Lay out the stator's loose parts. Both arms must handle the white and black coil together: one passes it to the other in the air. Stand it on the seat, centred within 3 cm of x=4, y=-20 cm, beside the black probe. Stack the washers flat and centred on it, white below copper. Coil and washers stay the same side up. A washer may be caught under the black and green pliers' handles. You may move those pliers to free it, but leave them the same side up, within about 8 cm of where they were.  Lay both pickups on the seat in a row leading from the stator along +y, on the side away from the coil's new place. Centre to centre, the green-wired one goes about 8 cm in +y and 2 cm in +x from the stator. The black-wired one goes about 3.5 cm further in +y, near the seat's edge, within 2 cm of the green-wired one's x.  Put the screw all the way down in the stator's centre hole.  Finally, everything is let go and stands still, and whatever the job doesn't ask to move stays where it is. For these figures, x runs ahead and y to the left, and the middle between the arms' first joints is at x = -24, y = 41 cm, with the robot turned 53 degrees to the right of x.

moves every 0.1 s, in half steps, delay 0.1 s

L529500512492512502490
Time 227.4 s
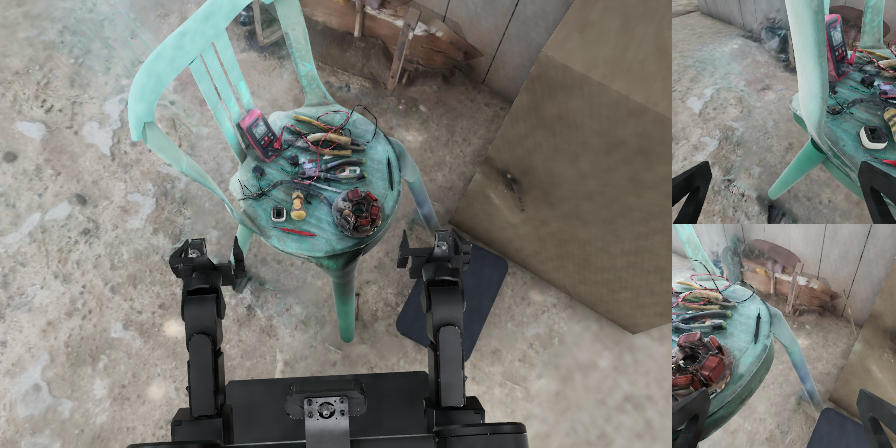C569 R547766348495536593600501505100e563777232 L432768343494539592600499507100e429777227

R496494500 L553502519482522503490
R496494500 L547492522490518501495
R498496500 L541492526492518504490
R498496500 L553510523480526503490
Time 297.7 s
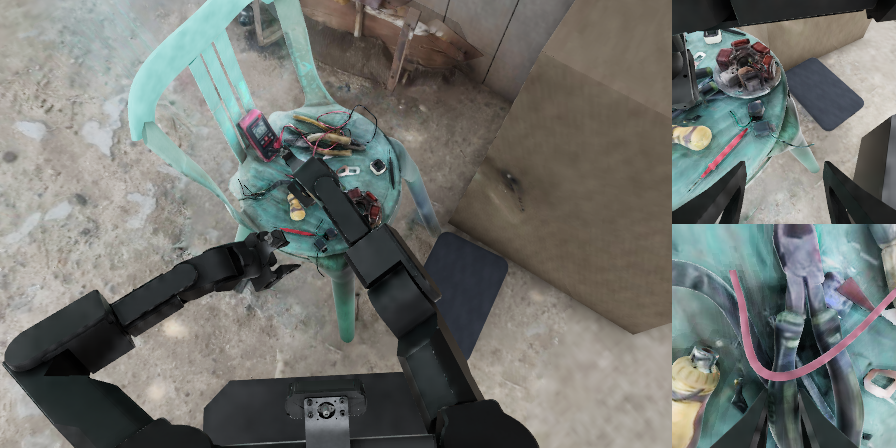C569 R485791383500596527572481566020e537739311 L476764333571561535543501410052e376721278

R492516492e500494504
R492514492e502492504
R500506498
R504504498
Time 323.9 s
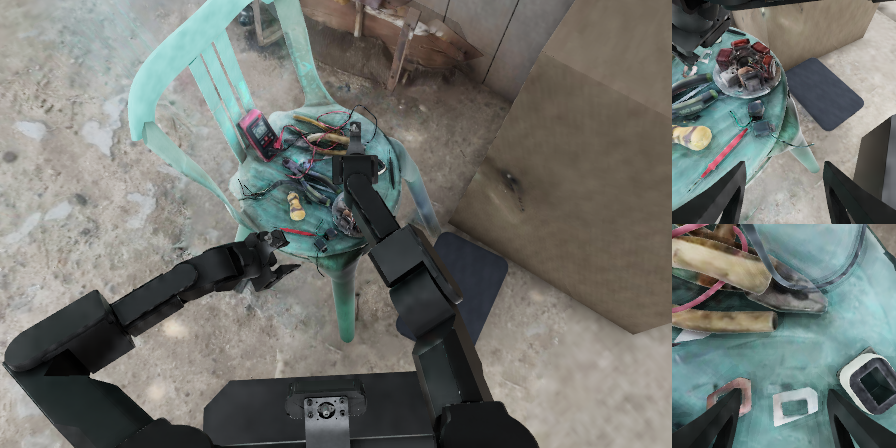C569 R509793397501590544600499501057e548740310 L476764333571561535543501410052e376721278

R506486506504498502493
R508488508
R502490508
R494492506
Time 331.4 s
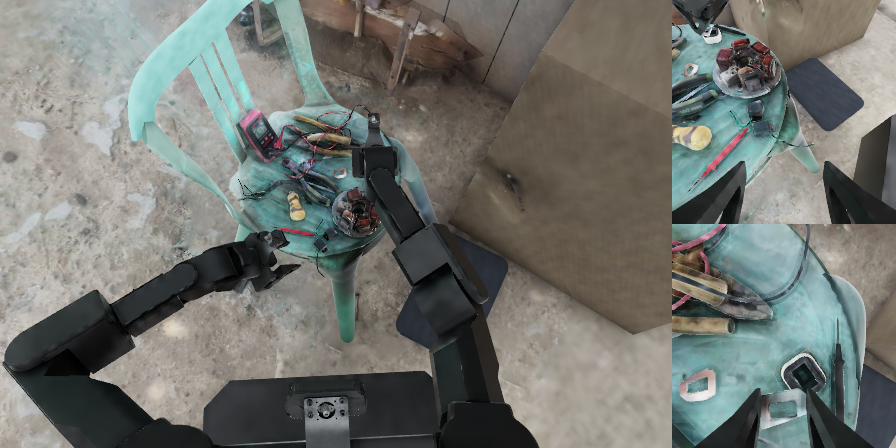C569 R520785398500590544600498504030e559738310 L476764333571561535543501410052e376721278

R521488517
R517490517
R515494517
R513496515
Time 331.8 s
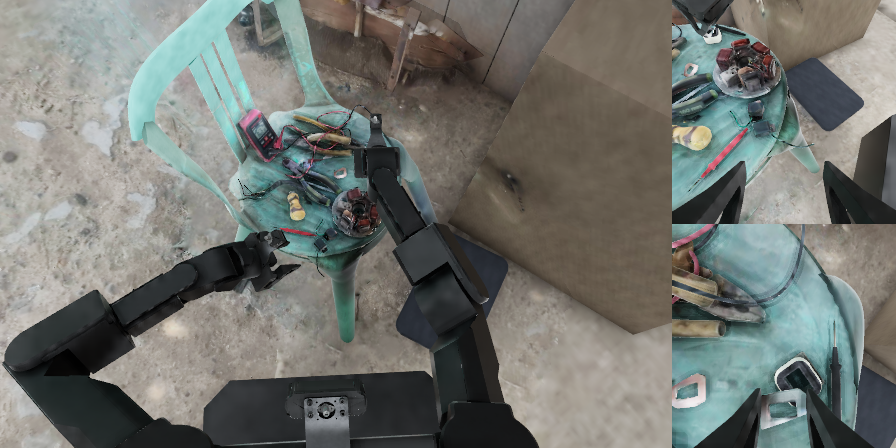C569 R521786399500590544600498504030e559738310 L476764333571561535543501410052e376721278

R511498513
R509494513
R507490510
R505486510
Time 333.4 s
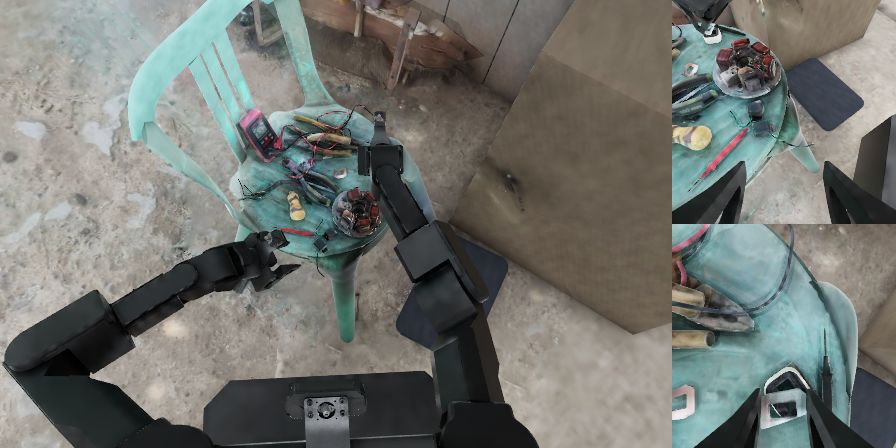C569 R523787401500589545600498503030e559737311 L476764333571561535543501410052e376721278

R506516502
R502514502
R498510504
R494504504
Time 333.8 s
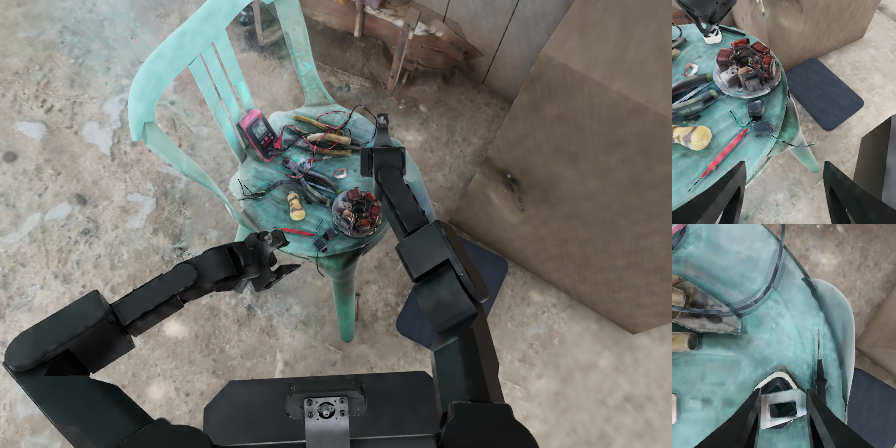C569 R525789401501589545600498502030e559737311 L476764333571561535543501410052e376721278

R494504500
R494504498
R494504498
R494504498
R494504498
R496504498
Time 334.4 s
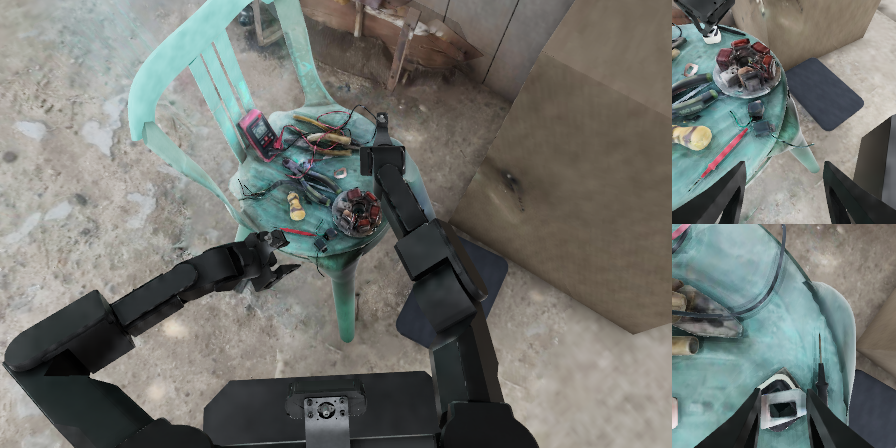C569 R524789402501589545600498502030e558737311 L476764333571561535543501410052e376721278

R498504498
R500504498
R500504498
R500504498
R500504498
R500504498
R500504498
R500504498
hold
R500502498498500500515
R500500500500500500515
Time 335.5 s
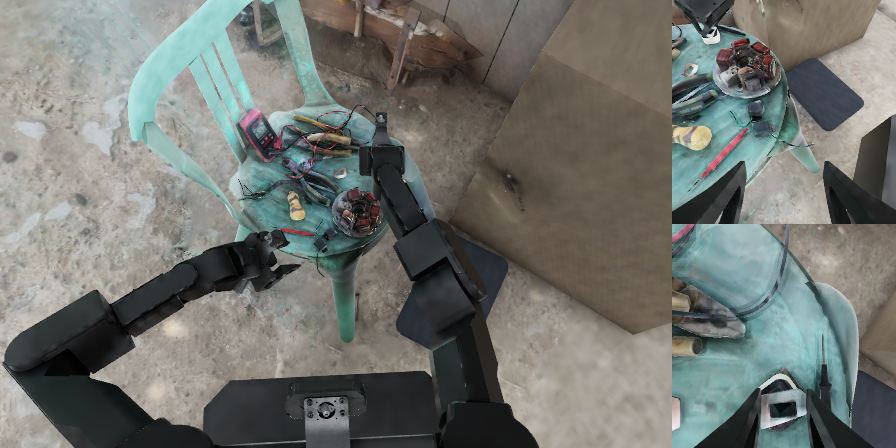C569 R524789402500589546600498503032e558737311 L476764333571561535543501410052e376721278

R500502498500500500510
hold
hold
hold
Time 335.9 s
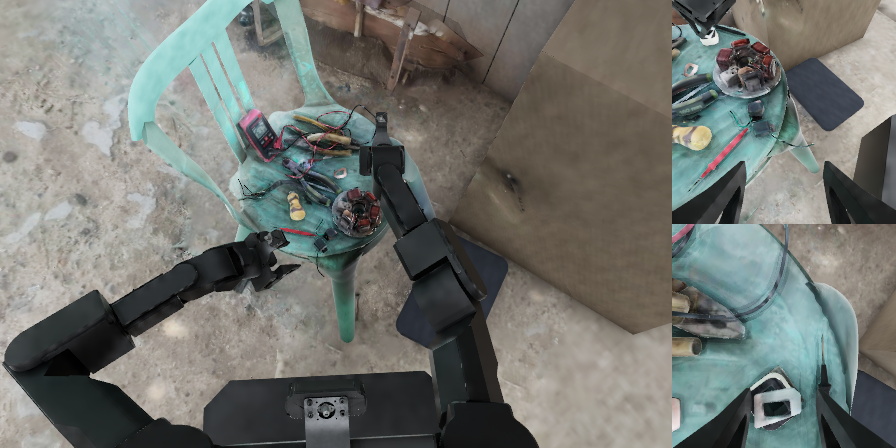C569 R524789402500589545600498503044e558737311 L476764333571561535543501410052e376721278

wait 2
R500482498
R498466498
R492466504
R490472505
R466482500502500498505
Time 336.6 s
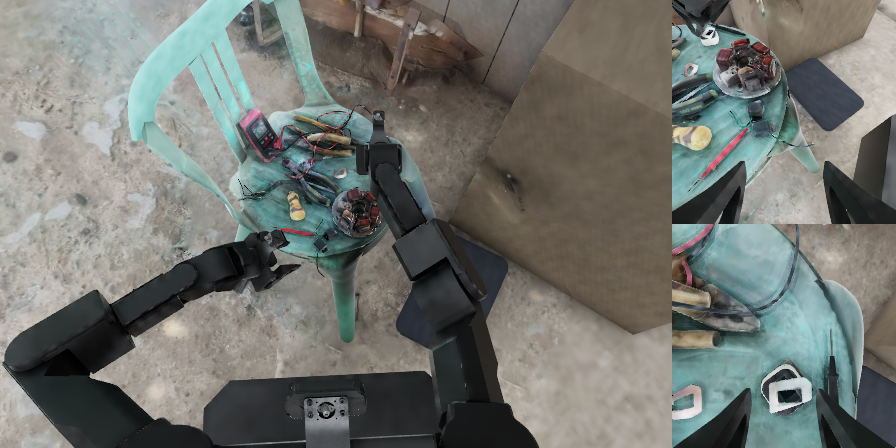C569 R522787400499590543600500502044e557737312 L476764333571561535543501410052e376721278

R442484497504500498505
R414488492504496498505
R416490490
R452490498
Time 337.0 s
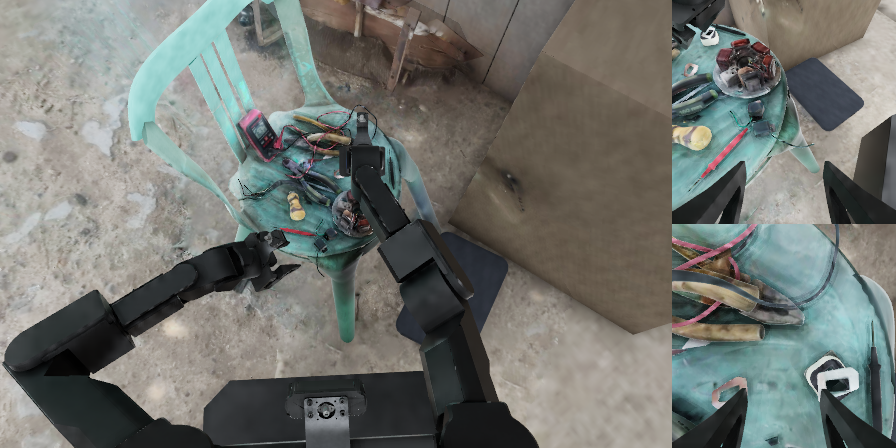C569 R510785398499590544600500502050e551737312 L476764333571561535543501410052e376721278

R472496501
R478498503
R478496503
R476498503
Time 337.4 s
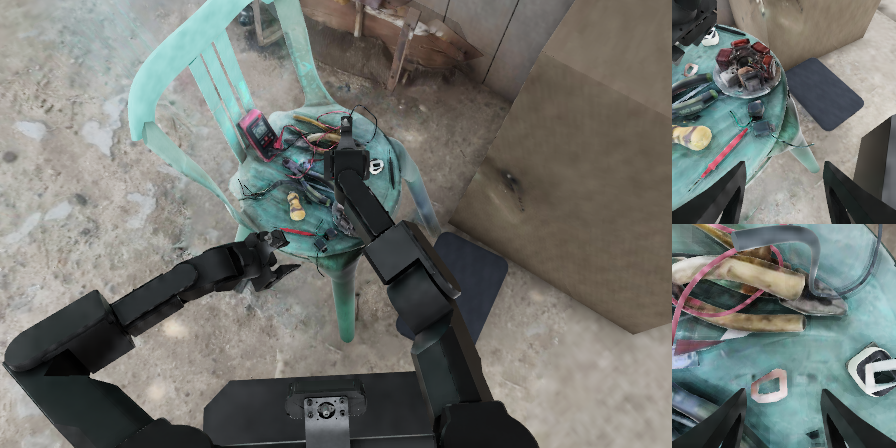C569 R503787396499590543600500502050e545737312 L476764333571561535543501410052e376721278

R488502507
R502502508
R506504508
R504504508
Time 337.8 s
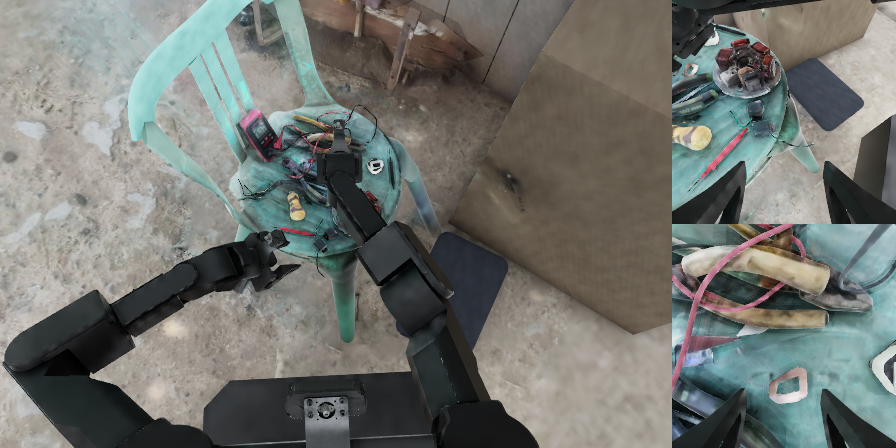C569 R500789396499590544600500502050e542737312 L476764333571561535543501410052e376721278

R502506506
R500504506
R502504506
R502504506
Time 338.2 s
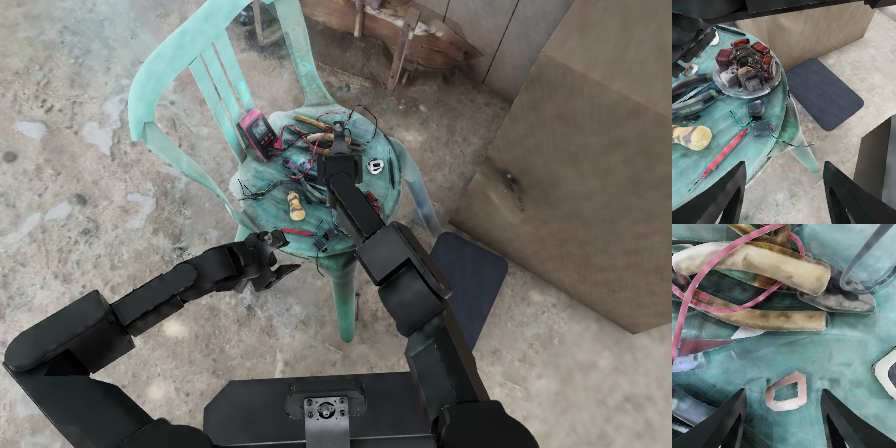C569 R500791396500590544600499502050e542737312 L476764333571561535543501410052e376721278

R502500506e502488508
R502496506e504486508
R509490511
R509486513
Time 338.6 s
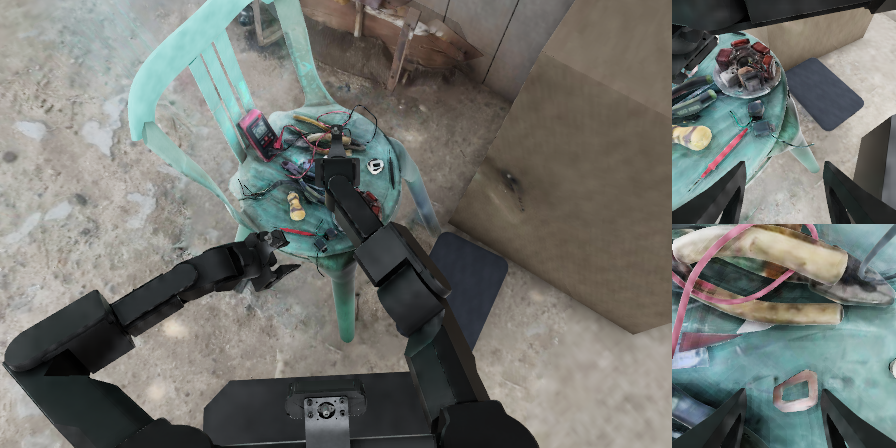C569 R498793395499590544600500503050e541737312 L476764333571561535543501410052e376721278

R509486513
R509486513
R509486513
R508490508
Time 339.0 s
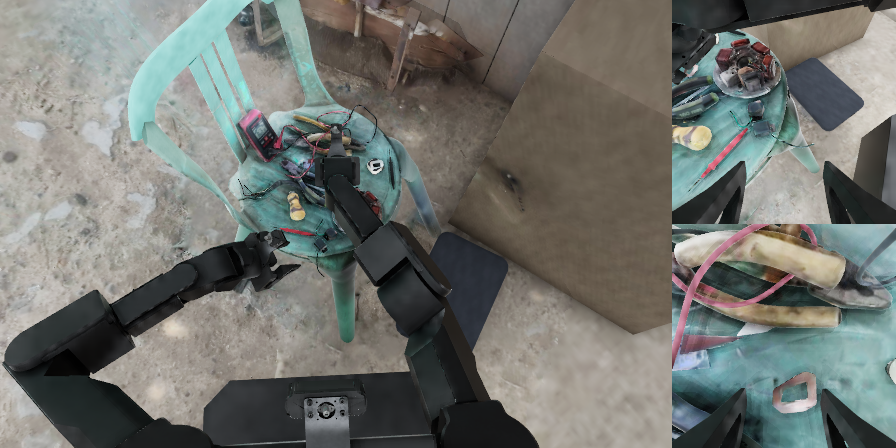C569 R499792396499590544600499503050e541736312 L476764333571561535543501410052e376721278

R508496504
R506500502
hold
hold
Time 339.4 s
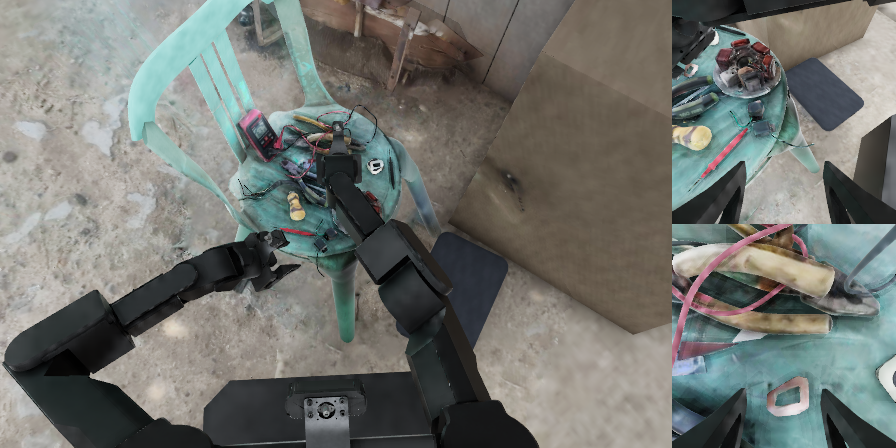C569 R500791397500589545600499503050e541736313 L476764333571561535543501410052e376721278

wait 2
R500504498
R500508498
R500514496
R502518492
R501520490
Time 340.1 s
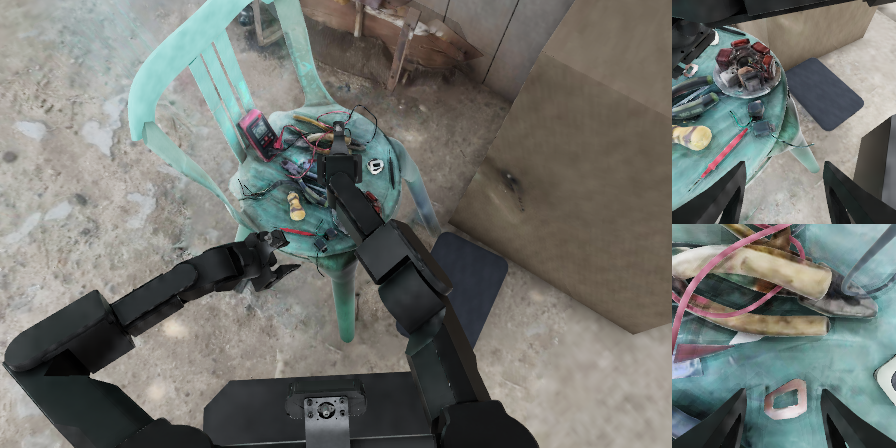C569 R500792397500589546600498502050e541736313 L476764333571561535543501410052e376721278

R499522490
R499520490
R499520488
R497516488
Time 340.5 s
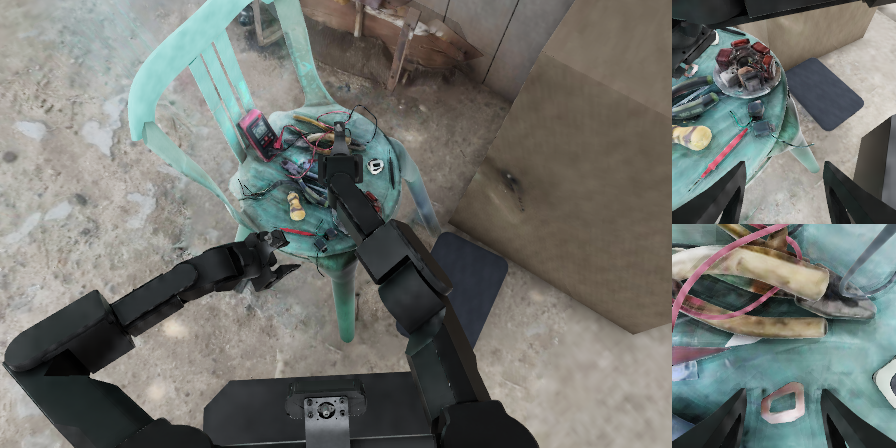C569 R501792398501589546600498502050e541736313 L476764333571561535543501410052e376721278

R497516488
R497514490
R496512492
R496504496
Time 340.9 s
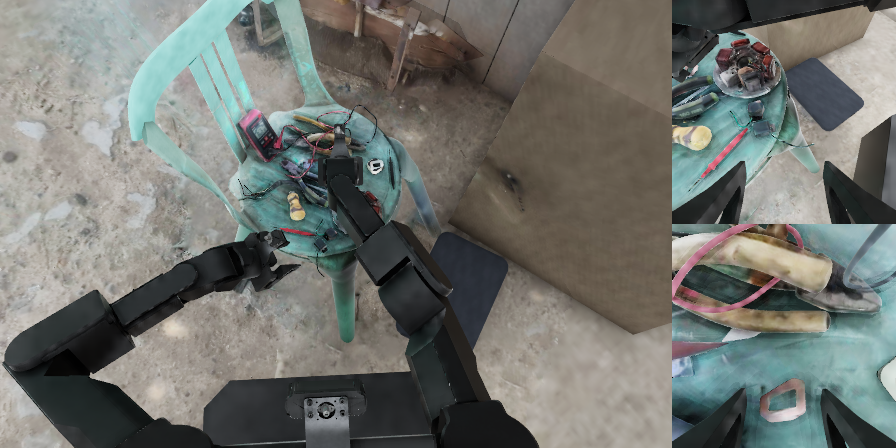C569 R501794397501589546600498502050e541736312 L476764333571561535543501410052e376721278

R496504496
R496504496
R498504496
R500504496
R498506496
R498506496
R500506496
R500504498
R500504498
R500504498
R500504498500500500494
R500504498500500500494
R502504498498502500488
R504504498498502500488
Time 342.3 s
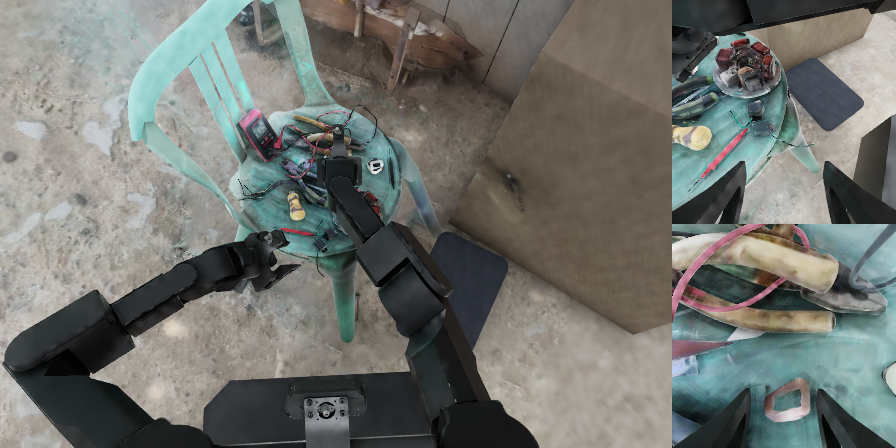C569 R500794397500589546600499503042e541737312 L476764333571561535543501410052e376721278

R506504500498502500488
R508502500498502500492
R510502501500502498495
R510502503500502498495
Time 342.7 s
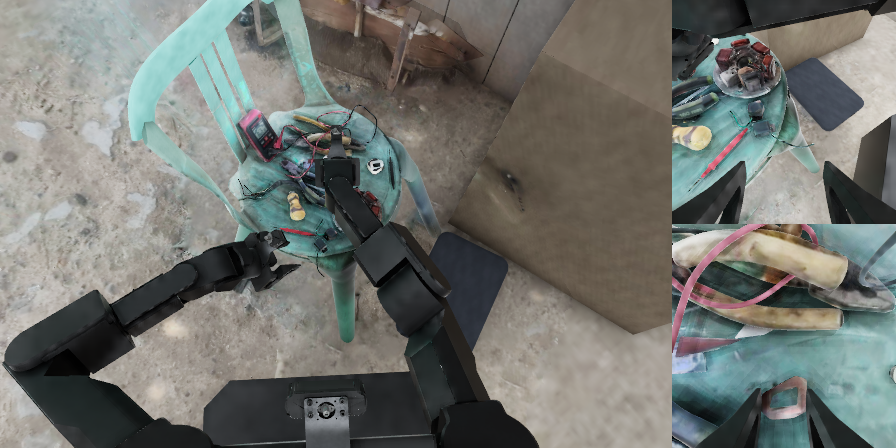C569 R499794396499589546600499504030e541737312 L476764333571561535543501410052e376721278

R510502503500502500495
R508502500498502500505
R508502500
R508502502
R508502502
R508502500
R508502502
R508502502
R508502500
R508502500
R508502500
R508502502
R508502502
R508502500
R510472501
R514444499
R515432511508498500500
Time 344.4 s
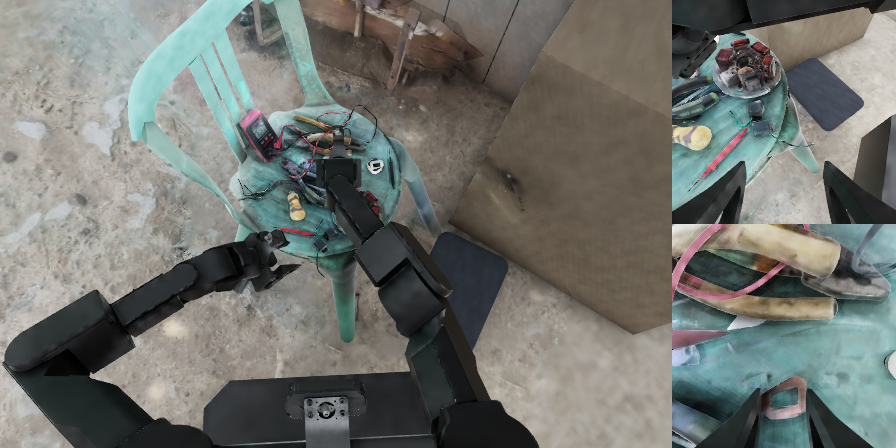C569 R501793394501591541600499500030e542737312 L476764333571561535543501410052e376721278

R499426518514492501500
R499438520512490503500
R515448525512492503500
R545458526510496501500
